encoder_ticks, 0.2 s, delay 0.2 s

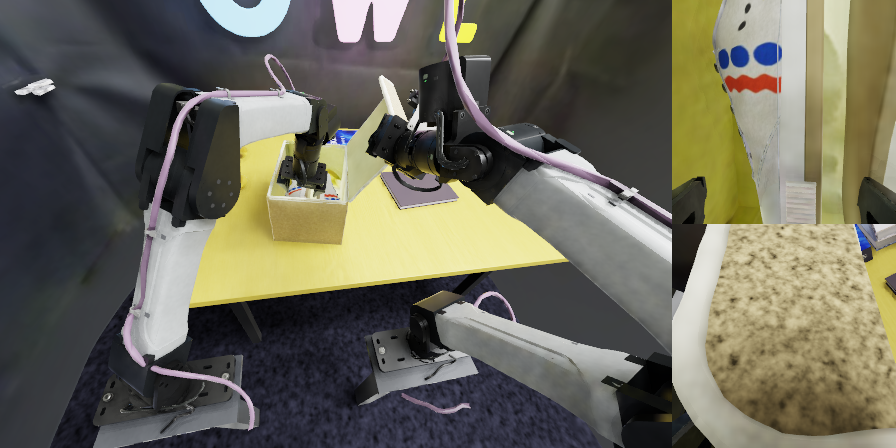R joints 16 49 52 -32 10 35, 295 -177 311, 88 6 -47, -17 -88 -44, 55. L joints -37 128 113 -66 -13 -23, 402 -18 117, 25 9 -97, -20 -97 -14, 67. Camera -98 7 549, 64 -17 -75, -17 -98 8
2225,2603,2642,1686,2165,2450,55,1632,3503,3328,1299,1905,1791,67

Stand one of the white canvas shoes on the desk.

2225,2603,2642,1686,2165,2450,55,1637,3495,3233,1403,1903,1796,66
